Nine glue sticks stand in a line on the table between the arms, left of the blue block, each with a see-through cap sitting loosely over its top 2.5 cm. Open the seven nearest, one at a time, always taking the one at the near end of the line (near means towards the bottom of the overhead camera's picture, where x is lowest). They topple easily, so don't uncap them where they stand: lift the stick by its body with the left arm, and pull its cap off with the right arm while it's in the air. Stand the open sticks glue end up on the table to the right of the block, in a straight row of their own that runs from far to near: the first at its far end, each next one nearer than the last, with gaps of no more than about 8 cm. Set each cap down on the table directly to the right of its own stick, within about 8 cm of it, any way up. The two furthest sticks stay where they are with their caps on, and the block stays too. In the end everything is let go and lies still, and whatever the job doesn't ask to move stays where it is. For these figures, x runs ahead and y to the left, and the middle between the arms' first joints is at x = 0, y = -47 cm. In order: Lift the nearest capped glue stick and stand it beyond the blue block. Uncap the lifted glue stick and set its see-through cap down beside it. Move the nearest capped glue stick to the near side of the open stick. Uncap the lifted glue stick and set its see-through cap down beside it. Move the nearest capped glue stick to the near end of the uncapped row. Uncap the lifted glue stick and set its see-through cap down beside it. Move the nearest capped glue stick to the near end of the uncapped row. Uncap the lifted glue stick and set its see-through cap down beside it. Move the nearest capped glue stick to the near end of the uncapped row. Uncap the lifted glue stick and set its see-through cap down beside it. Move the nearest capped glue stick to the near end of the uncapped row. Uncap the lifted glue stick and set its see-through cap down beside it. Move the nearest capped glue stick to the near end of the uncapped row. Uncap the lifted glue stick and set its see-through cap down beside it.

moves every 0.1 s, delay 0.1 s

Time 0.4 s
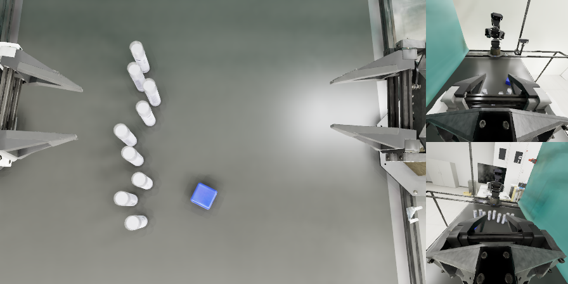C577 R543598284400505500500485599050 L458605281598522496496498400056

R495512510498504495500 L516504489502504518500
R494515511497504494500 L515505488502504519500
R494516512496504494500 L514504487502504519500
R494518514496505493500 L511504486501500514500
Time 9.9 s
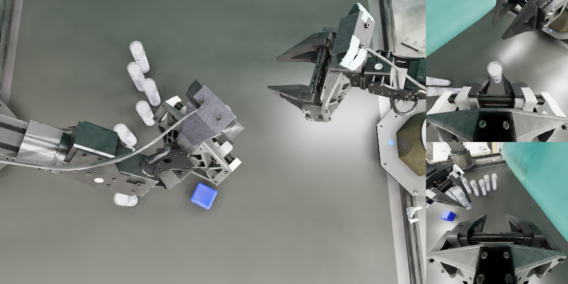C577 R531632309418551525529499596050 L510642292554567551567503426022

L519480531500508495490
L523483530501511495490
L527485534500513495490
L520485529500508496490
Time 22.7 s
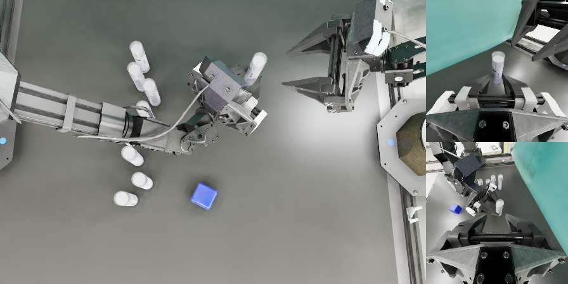C577 R535627309416553513515499599049 L523646315563532571575499434022

R497493505 L504505494
R497493506 L503506494
R497493506 L503504494
R497493506500502502500 L503505494
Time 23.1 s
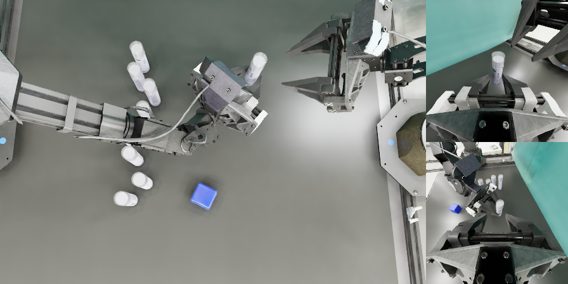C577 R535627309416553513514499599049 L523646315562532571575499434022

R497493506500502502500 L503505494
R497493506 L503505494
R497494505 L503505494
R497494505 L503505494
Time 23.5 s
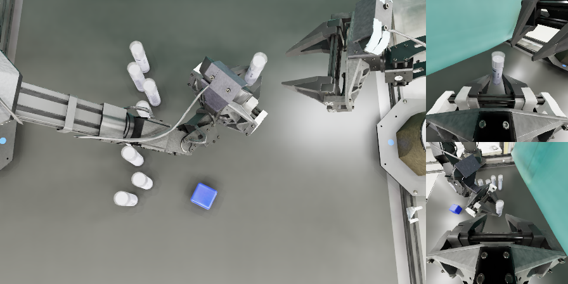C577 R535627309416552513515500599049 L523647315562532571575499434022

R497494505 L502503495
R497494505 L502501496
R497494505
R498495504
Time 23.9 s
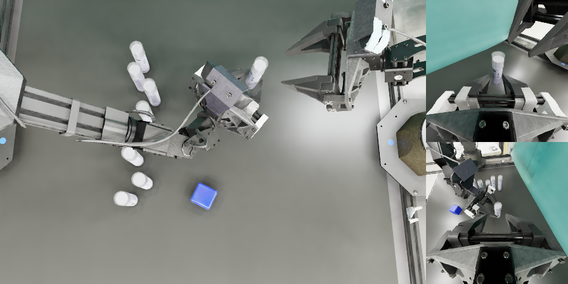C577 R535627310416552513515500599049 L524647314563531571575499434022

R498495504
R498495504
R498495504
R499496504
R499496504
R499497503
R499496503
R499497503
R499496502
R499496502
R499496502
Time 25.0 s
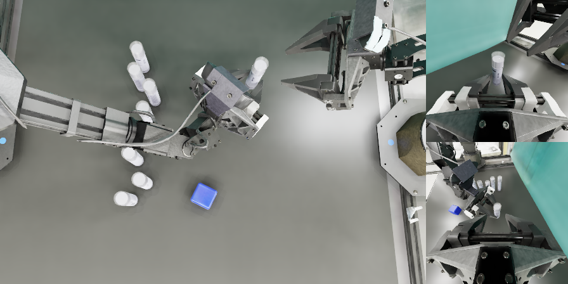C577 R535627310416552514515499599049 L524647314563531571575500434022

R498497502
R499497503
R499497502
R499498502
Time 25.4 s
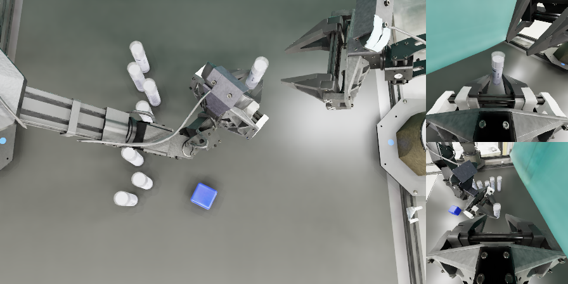C577 R535626310416552514516500599049 L524647314563531571575500434022

R499498502
R499498502
R499498502
R499498502
R500499501
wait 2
R494502501
R488506502
R481509502
R477511501
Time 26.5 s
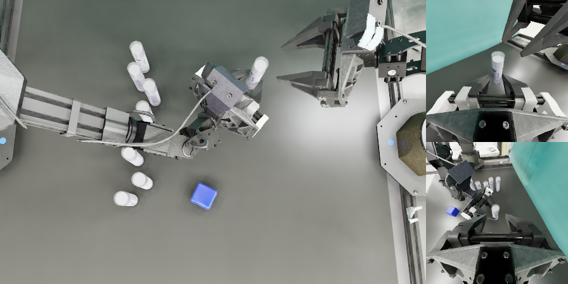C577 R532628312416552515516498599049 L524647314563531571575500434022

R478510500
R481508500
R483507500
R484506500
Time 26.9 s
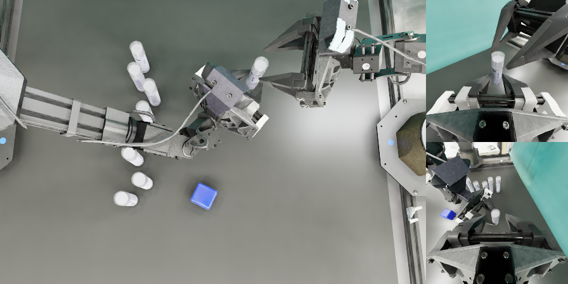C577 R525632313416552515517498599049 L524647314563531571575500434022

R489503498
R494500497
R497499496500499501465
R498498496500499501465
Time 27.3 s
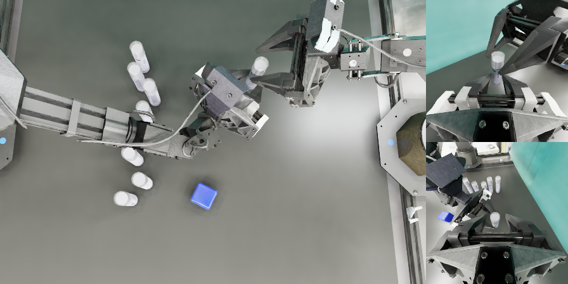C577 R523634314416552516518499598036 L524647314563531571575500434022

R499498496500499501478
R499497498500499501492
R500498498500499501492
R499498499500500501492
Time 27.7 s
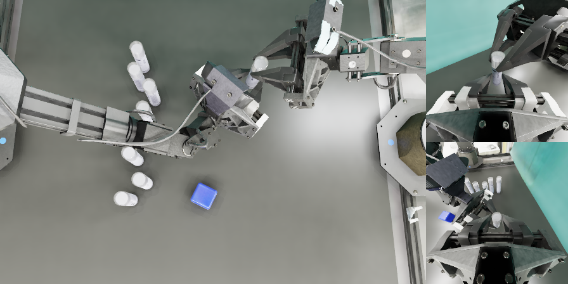C577 R522634313416552515516499599023 L524647314563531571575500434022

R499485499
R500475498
R503463498
R507459499503498501490
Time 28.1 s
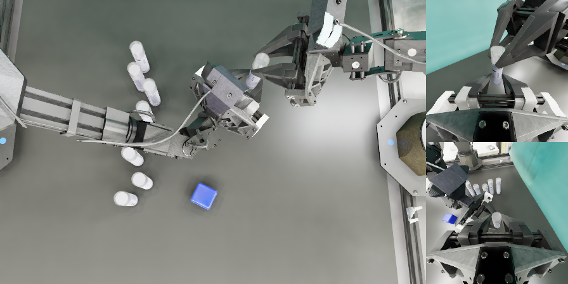C577 R523628312416552514519503598023 L524647314563531571575499434022

R521475499505497501490
R533491501506497500490
R537504499503499499490
R533521498 L499506502
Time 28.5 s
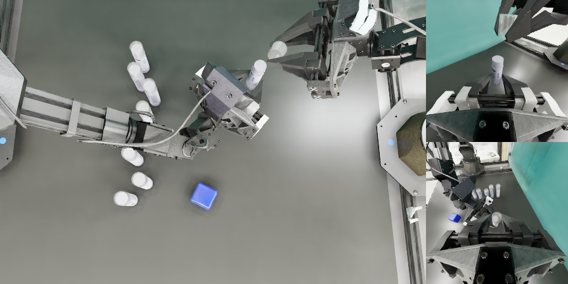C577 R531621313415550515517499599023 L524647314563531571575499434022

R528532497 L499512501
R524535497 L498514501
R515539497497501500490 L498517502
R508543497496501500490 L497519502
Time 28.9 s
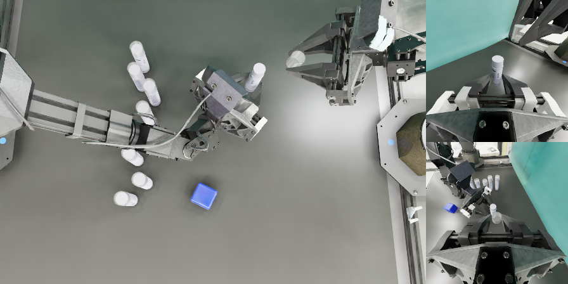C577 R538631313415550515515495599023 L524652314563531571575499433022

R505545497495502500490 L497521503
R504545497495503500490 L497517503
R504545497496503500490 L497515503
R504542496497502500490 L498511503
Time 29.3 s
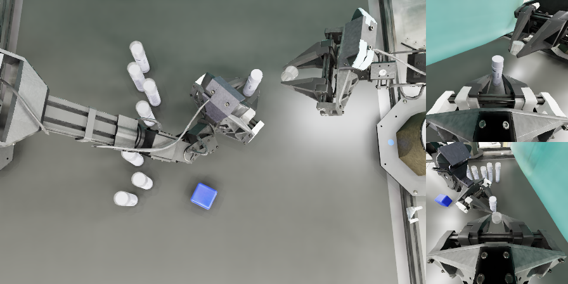C577 R538646313415551515515497599023 L524658314564531571574500433022

R504535495497501500490 L498511503
R504529494 L498510503
R504524493 L499509503
R505515493 L499505503
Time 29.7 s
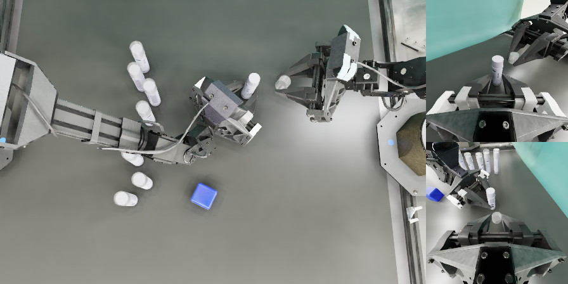C577 R538657313416551515517499599023 L524661314564531571574500433022

R505512493 L499508503
R505512492 L498511502
R505512493 L498513502
R505509492 L497513502
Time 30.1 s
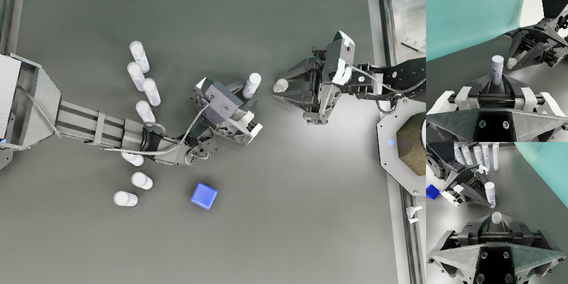C577 R538660313416551515517499599023 L525661314564529571574499433022

R505508493 L496513502
R505508493 L495512502499499503490
R505509493 L495513502498499503490
R504509493 L495512502498499503490
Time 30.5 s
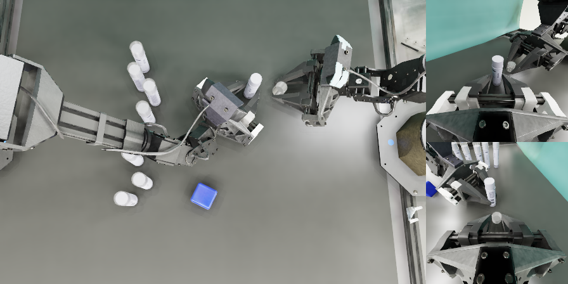C577 R539663313416552515517499599023 L525661314564528571574499433022

R504505494 L495512502
R504502494 L495512502
R503500494 L495512502
R503500494 L495512502
